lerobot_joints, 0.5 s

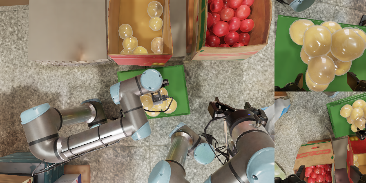R joints 59 -114 48 -49 -77 -28, 261 -226 514, 46 -1 -89, 0 100 -1, 87. L joints 29 -105 97 -82 -90 -85, 298 32 164, -1 0 -100, -41 91 0, 87. Camera 212 4 1205, 5 10 -99, 16 -98 -9
{"right_j1.pos": 58.8, "right_j2.pos": -113.9, "right_j3.pos": 48.4, "right_j4.pos": -48.6, "right_j5.pos": -76.9, "right_j6.pos": -28.2, "right_grip.pos": 100, "left_j1.pos": 29.1, "left_j2.pos": -105.5, "left_j3.pos": 96.9, "left_j4.pos": -81.5, "left_j5.pos": -90.2, "left_j6.pos": -84.8, "left_grip.pos": 99}

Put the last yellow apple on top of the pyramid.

{"right_j1.pos": 58.8, "right_j2.pos": -113.9, "right_j3.pos": 48.4, "right_j4.pos": -48.6, "right_j5.pos": -76.9, "right_j6.pos": -28.2, "right_grip.pos": 100, "left_j1.pos": 31.4, "left_j2.pos": -103.3, "left_j3.pos": 91.8, "left_j4.pos": -80.4, "left_j5.pos": -90.0, "left_j6.pos": -82.1, "left_grip.pos": 99}
